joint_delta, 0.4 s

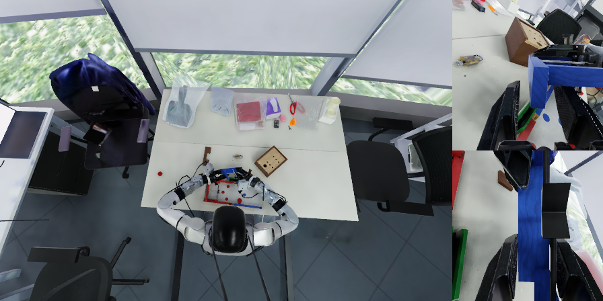R joints -28 -56 37 -17 -1 -4 16, 304 -32 98, 55 78 -29, 62 -14 77, 29. L joints -51 68 -70 -8 -94 -5 -28, 290 24 105, 37 -92 -13, -76 -38 53, 33. Camera 70 26 1122, 32 0 -95, 5 -100 1

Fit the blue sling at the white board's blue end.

R499501500501500499500471 L488449493523512503529499
